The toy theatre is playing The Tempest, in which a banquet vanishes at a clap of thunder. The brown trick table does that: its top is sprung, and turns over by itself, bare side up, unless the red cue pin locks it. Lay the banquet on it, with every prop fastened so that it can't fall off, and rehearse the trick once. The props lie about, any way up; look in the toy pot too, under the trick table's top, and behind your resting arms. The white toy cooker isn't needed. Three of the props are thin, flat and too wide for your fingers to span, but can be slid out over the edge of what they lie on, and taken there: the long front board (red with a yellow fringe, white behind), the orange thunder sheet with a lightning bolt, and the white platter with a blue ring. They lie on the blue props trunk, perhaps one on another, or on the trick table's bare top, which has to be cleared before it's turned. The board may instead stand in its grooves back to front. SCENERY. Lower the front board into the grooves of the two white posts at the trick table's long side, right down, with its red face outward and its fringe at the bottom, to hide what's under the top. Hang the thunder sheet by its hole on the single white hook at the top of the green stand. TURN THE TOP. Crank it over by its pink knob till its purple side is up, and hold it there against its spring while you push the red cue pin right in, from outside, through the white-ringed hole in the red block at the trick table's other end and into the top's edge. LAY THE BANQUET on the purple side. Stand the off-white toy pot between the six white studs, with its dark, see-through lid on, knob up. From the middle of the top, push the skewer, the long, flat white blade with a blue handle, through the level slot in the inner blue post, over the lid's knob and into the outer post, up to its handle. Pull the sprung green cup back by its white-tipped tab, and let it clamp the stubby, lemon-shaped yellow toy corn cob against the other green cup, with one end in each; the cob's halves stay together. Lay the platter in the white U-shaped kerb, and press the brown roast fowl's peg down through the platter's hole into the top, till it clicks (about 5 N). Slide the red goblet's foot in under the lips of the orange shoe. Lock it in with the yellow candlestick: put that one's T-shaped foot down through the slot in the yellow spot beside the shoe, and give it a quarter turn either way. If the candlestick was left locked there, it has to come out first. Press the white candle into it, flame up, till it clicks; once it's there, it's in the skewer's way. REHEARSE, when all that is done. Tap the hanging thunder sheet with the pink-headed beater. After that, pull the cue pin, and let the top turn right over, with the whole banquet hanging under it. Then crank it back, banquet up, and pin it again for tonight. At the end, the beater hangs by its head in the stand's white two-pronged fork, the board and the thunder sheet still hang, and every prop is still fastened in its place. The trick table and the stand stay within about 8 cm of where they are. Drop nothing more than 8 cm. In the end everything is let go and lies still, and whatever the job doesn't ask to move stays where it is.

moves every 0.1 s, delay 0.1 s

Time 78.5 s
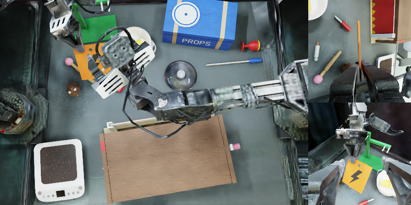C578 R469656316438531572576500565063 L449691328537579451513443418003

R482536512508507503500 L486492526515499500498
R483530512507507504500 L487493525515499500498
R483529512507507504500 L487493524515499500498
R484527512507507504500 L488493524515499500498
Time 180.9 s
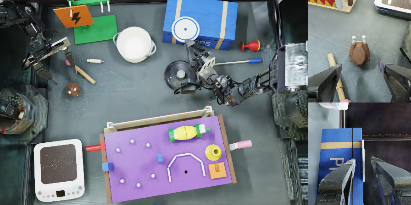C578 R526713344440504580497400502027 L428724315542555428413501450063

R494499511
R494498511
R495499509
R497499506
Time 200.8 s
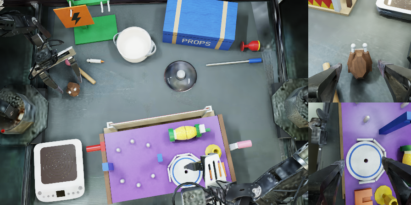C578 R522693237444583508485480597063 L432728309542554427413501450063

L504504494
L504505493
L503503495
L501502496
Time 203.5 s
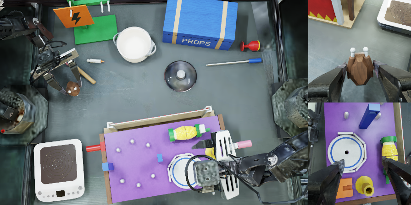C578 R528685250441580504486485598063 L437719304541553426413499451045

R522487534496502503500 L535478489504500500490
R524489533496502502500 L538479488504500500490
R518494524497502501500 L528485493504500499490
R520495523497502501500 L529484494504500499490
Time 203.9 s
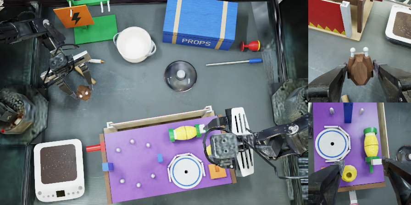C578 R534679262438578501488488599063 L448713298539556427412499452045

R525495524497502502500 L532482493504499499490
R528494527497502502500 L538479488504500499490
R521498520497502501500 L530484492503500498490
R523500519497502500500 L530484492503499498490
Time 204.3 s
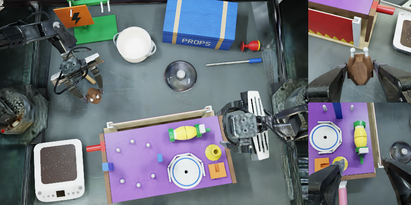C578 R543675270434575499489492599063 L458707294537559429412498453045

R528500520497502500500 L533482492504498499490
R532499523497503501500 L539478488505500499490
R523500517498502500500 L531482491504500498490
R524502516498502499500 L531481492503500498490
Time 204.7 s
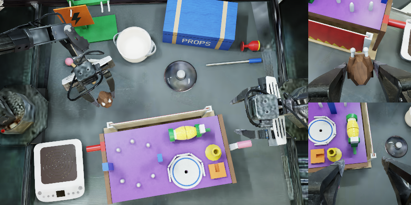C578 R551672276432573498491495599063 L466703291536562431412498452045

R529503517498502499500 L534480491503499499490
R534501520497502500500 L539478486504500499490
R524504514497502499500 L530484489503500498490
R521505512497502499500 L531484490504500498490
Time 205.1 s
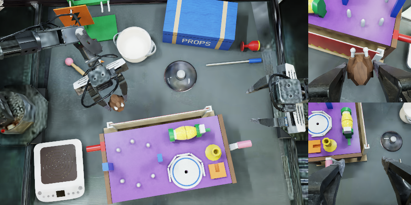C578 R560670282430571497492496600063 L476698286536565432412498452045

R523506510498501499500 L534483490504499500490
R526504513497502499500 L539479486504500499490
R518506509498502498500 L530484489503500498490
R505508502498503499500 L531484489503500498490
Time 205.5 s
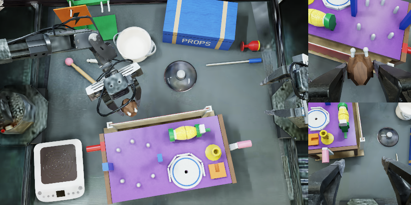C578 R568668287428569496493498600063 L485693282534568435412498452045

R496510492498501499500 L535482488504499499490
R493510489499500500500 L540479483504500499490
R494510492 L530482486503500498490
R493511492501501499500 L530482487504500498490
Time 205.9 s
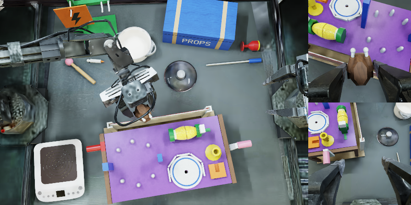C578 R569668286426567496495500600063 L495689277533571437412498452045

R491511493501502500500 L534481487504499499490
R490512489502501500500 L539479481504500499490
R489512488503502501500 L539479477505501499490
R487512486503502502500 L539478476505501499490
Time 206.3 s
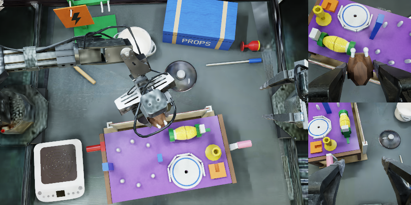C578 R566669283423564498499501600063 L505686273530574440413497451045

R489511487504501502500 L534480479505500498490
R487512486505503503500 L534481478505500498490
R485513483505504505500 L534483475506500499490
R488512484505502504500 L528485479505500498490
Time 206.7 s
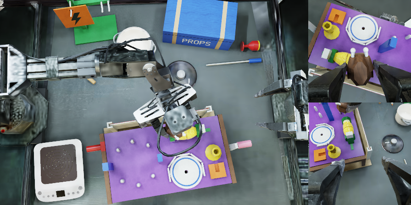C578 R562670277419558502503502600063 L518683265527580446413496451045

R487513480506503505500 L525487475506501498490
R484514477506506508500 L526489471507500499490
R488513478506504506500 L521490476505500498490
R491512478507503507500 L513496471506501499490
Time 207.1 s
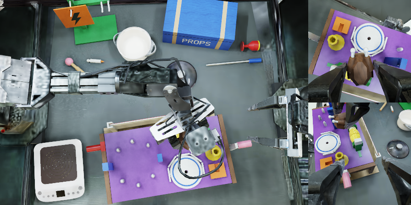C578 R558672270415552506508501600063 L524683257523584451413496452045

R491512479506505508500 L509503469508501500490
R492514474506505508500 L508507467509500500490
R494514476506505508500 L502509464508501499490
R495512477506505508500 L497512467508501500490
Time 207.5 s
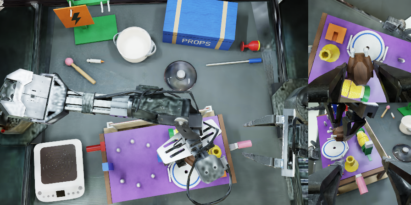C578 R555675261411543512514500599063 L525689248517590460412496452045

R496510476506505509500 L495514470508500500490
R497506482505503506500 L498506479505500498490
R499507477504504508500 L502496489501500496490
R500510471504506510500 L505491496499500496490
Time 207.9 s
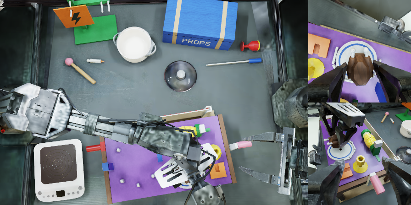C578 R555678253408535518519498598063 L522697238513594468412496453045

R501508476504504508500 L507488502499499496490
R502508476504504508500 L506488502499499496490
R503509475503505509500 L507487501499499496490
R504509475503505509500 L507487501499499495490
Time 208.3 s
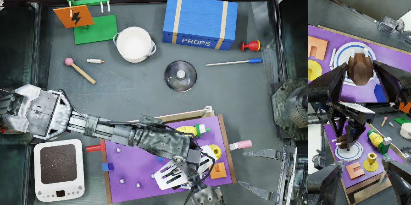C578 R555682242406524525525499597063 L522697238513594469412496453045

R504507479504504508500 L506488500499499496490
R503506484503503506500 L504490502499499497490
R503504487503503505500 L503490502
R503504490502502504500 L502492501
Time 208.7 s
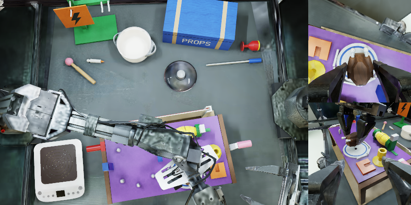C578 R557684235406518528528499596063 L524696238515594468412498453045

R503503492502502504500 L501492500
R502503494501502504500 L500493499
R502503495501502504500 L500495499
R502503495502502503500
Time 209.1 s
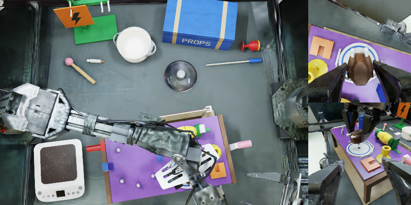C578 R557685232406514530530499595063 L524695238516593468412499453045

R502502494502502503500
R501501497502502503500
hold
R501500502
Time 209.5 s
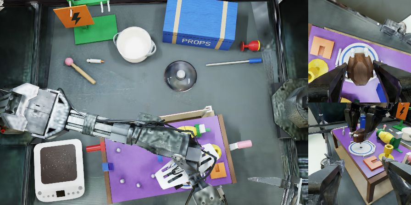C578 R558686229406511531531499595063 L524694238517593468412499453045

R501500503
R501500503
R501500503
R501500502
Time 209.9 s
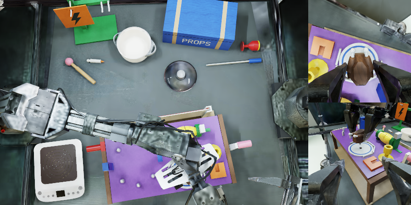C578 R558686230406510532532499595063 L524694238517593468412499453045

hold
hold
R500501502
hold
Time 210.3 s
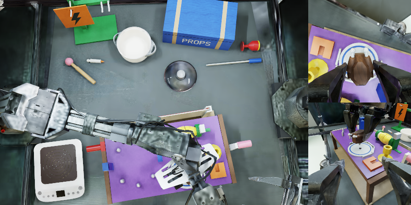C578 R558686230406510532532499595063 L524694238517593468412499453045

hold
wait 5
L500504500
L500506501
L499509501
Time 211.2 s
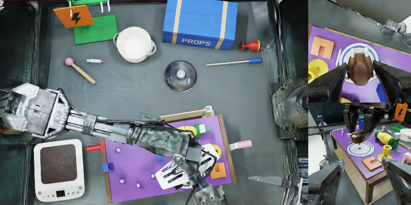C578 R558686230406510532532499595063 L524694238517593468412500452045

L498511502499500501490
L499508502
L499505502
L499503503
